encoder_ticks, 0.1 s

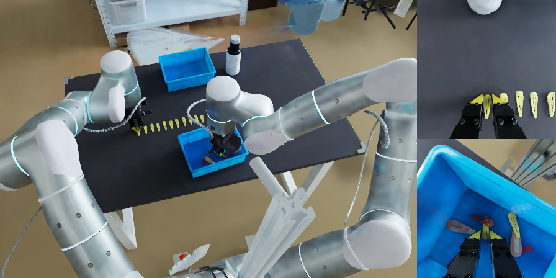R joints 26 -49 -1 121 -54 40 -138, 483 -49 20, -1 -1 -100, -57 82 0, 12. L joints -15 -54 29 80 27 38 -12, 679 248 13, 0 0 -100, -4 -100 0, 12. Camera -108 146 1091, 52 -13 -85, -25 -97 0
2347,1493,2038,3426,1439,2498,478,12,1874,1437,2379,2958,2350,2475,1912,12

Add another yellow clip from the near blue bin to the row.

2366,1488,2059,3384,1473,2465,461,8,1874,1437,2379,2958,2350,2475,1912,7
